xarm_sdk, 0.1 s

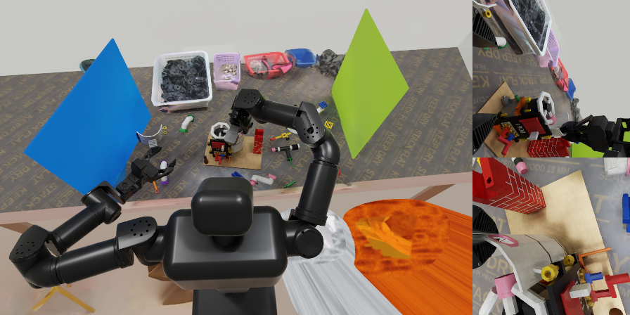R 547 -77 166, 24 -11 -97, 41 91 0, 5. L 409 250 204, 78 -58 -23, -62 -75 -24, 77. Camera -167 -34 1178, 49 0 -87, -3 -100 -1
right.set_servo_cartesian([546.5, -76.6, 166.2, -179.9, 15.0, 156.1])
right.set_gripper_position(44)
left.set_servo_cartesian([408.8, 250.0, 203.8, -133.9, -70.3, -84.1])
left.set_gripper_position(693)

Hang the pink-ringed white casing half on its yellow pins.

right.set_servo_cartesian([545.6, -76.4, 162.3, -179.8, 14.9, 156.1])
right.set_gripper_position(0)
left.set_servo_cartesian([408.9, 250.2, 203.6, -133.9, -70.3, -84.2])
